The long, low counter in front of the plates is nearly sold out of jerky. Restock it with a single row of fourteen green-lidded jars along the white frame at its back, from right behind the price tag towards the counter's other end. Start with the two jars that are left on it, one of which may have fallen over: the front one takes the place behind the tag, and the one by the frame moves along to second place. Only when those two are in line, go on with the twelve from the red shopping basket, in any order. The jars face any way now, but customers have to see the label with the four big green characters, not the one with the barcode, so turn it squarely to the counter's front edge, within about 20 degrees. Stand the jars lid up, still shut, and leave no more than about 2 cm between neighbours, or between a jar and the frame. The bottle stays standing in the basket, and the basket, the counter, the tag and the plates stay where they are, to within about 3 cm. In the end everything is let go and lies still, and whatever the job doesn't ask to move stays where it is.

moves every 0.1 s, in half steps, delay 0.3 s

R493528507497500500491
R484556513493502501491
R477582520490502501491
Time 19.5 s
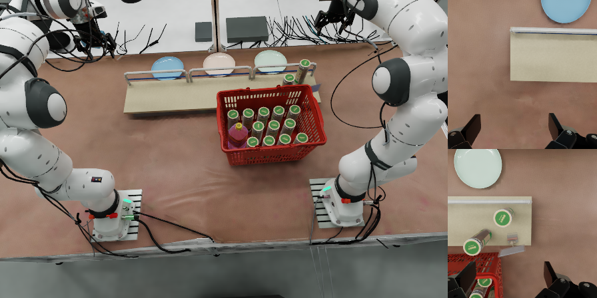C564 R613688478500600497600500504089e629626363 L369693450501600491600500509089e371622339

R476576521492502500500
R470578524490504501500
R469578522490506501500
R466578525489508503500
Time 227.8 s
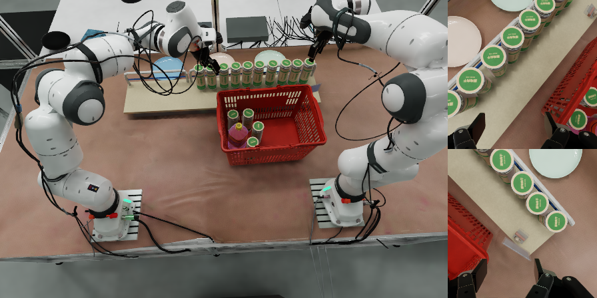C564 R602704463499600500565501576066e628621348 L484718457530595510569486429080e393634357

L517494449496474513500
L519496448497474514500
L520498444496470516500
L527498436494466514500
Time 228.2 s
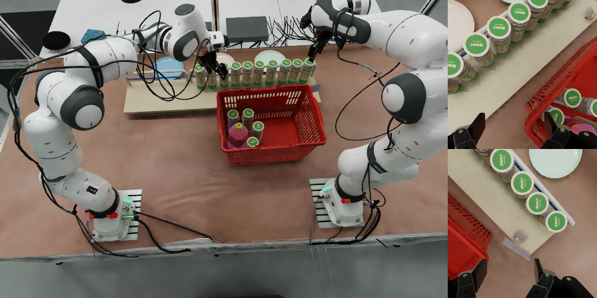C564 R602704463499600500565501576066e628621348 L492716445528596508578482440080e395633353

L519498451496474513500
L521500451499474513500
L521502448497470514500
L527504439497466514500
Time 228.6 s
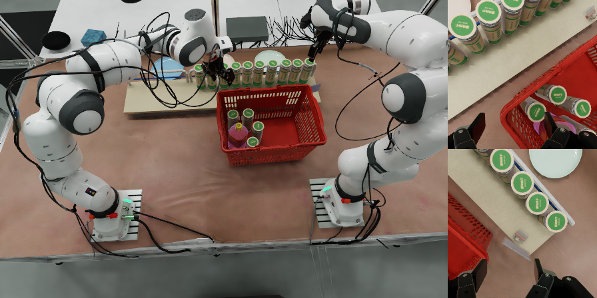C564 R602704463499600500565501576066e628621348 L498715435524597506585482451080e397632350

L521504451499472513500
L523506449500472514500
L524508448500470514500
L529510441499468516500
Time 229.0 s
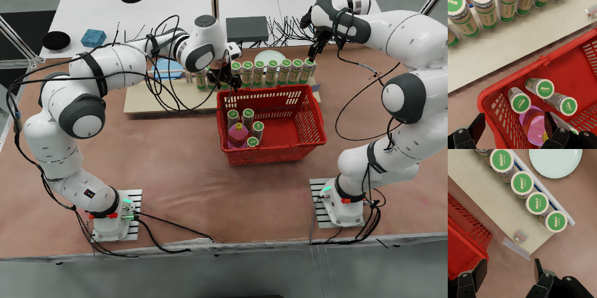C564 R602704463499600500565501576066e628621348 L504716425521598504591482463080e399631347

L524510453500474514500
L529514452500472514500
L533520453500470511500
L540526449499466513500
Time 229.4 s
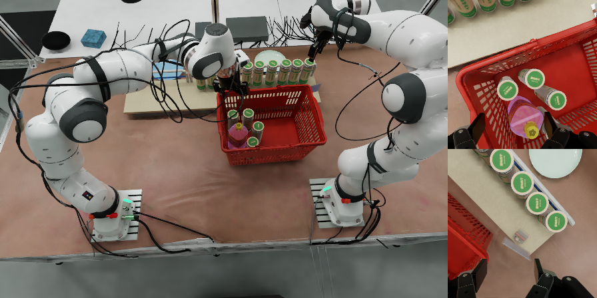C564 R602704463499600500565501576066e628621348 L510717414517598503596484475080e402631345

L534524463500472511500
L536532462501472513500
L540538463501470513500
L547544456500468514500
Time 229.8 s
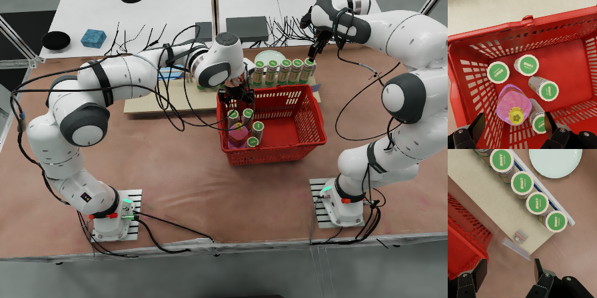C564 R602704463499600500566501576066e628621348 L515718403514599502598486488080e404631343

L540538469501474513500
L543544472501474513500
L544550473501470513500
L547558471501466513500
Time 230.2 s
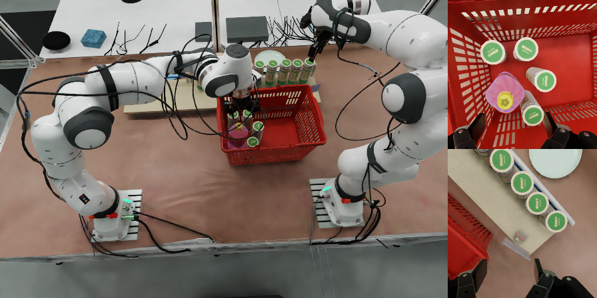C564 R602704463499600500566501576066e628621348 L520723393510599500599490501080e407633342

L541552479503472511500
L540562483504474513500
L537566492506476511500
L535568496504478510500
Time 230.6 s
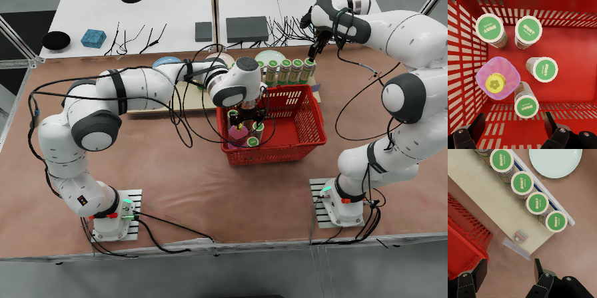C564 R602704463499600500566501576066e628621348 L525729385507600498599493513080e412635342

L534564500506480509500
L531556509507484507500
L527548516508488506500
L524540521508490503500
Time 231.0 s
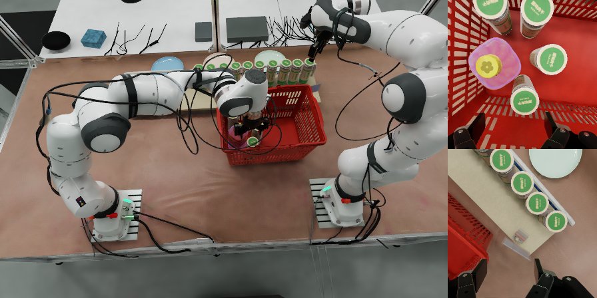C564 R602704463499600500566501576066e628621348 L527737379503600497598497522080e416639343

L523534523508492503500
L520530523508494503500
L518530521510494504500
L517530520510494504500
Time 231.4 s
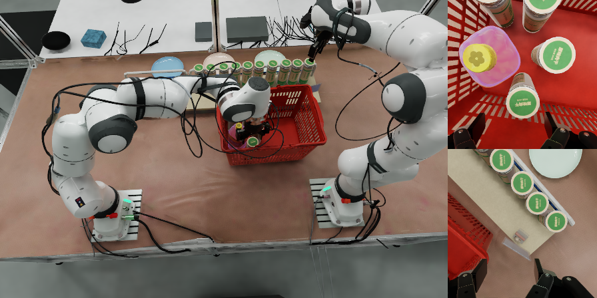C564 R602704463499600500566501576066e628621348 L529744377502600496596499527080e419642344

L518530518510494504500
L518526518510494504500
L517522520508494503500
L515516521510494501500
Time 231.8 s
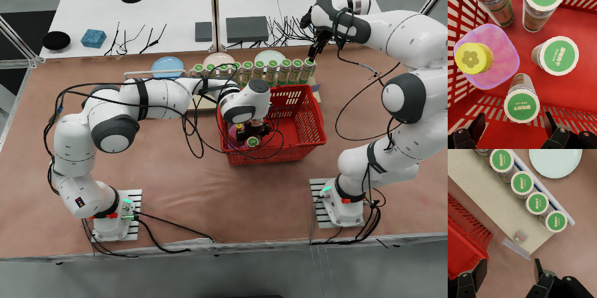C564 R602704463499600500566501576066e628621348 L530747377502600496596500527080e420643344

L515512521510494501500
L513512521510494504500
L511512520510496504500
L513510516508496503500
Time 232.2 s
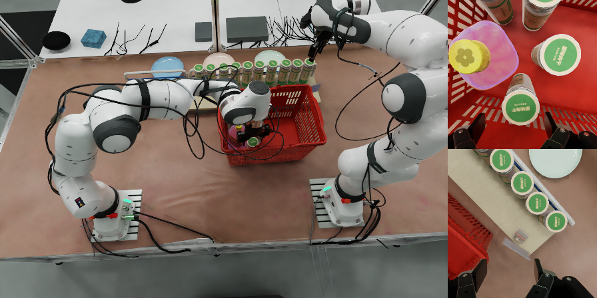C564 R602704463499600500566501576066e628621348 L530749377502600496596500528080e421643345

L513508510
L510504507
L504500504
L500498503
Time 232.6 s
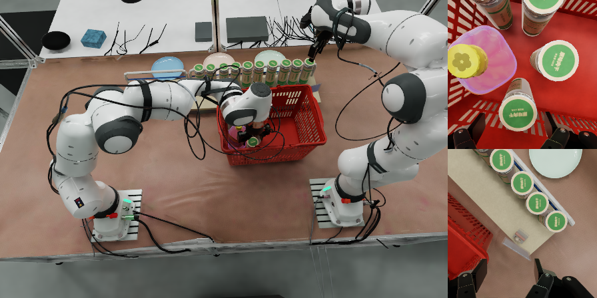C564 R602704463499600500565501576066e628621348 L531750379501600500595499530080e422644345

L496496501
L494496500
L493496499
L493498499
